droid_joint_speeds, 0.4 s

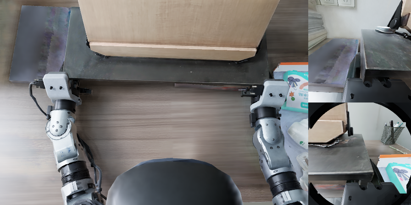R joints -18 -27 15 20 31 -18 -7, 361 -223 45, 99 -2 -12, -2 -100 0, 13. L joints -22 6 27 17 -1 -5 -24, 372 233 46, 99 -3 -10, -2 -100 2, 14. Camera 106 29 712, 24 0 -97, 2 -100 0

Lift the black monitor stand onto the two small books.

[0.02, 0.05, -0.07, -0.04, -0.07, 0.06, 0.01, 1.00, 0.01, 0.01, -0.01, -0.04, 0.00, 0.05, 0.00, 1.00]
